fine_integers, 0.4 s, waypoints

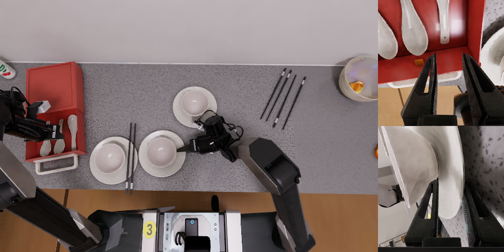R 293 35 23, -12 87 -48, 6 -47 -88, 23. L 319 468 117, 3 -9 -100, 8 -99 10, 31. Camera 151 11 843, 28 0 -96, 1 -100 1
29348,3541,2311,-20660,-1346,828,2325,31881,46808,11730,30442,1185,479,3096

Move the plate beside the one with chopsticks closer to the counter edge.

29291,3650,2303,-20749,-1393,814,2380,32883,46617,11730,30313,2260,247,3214
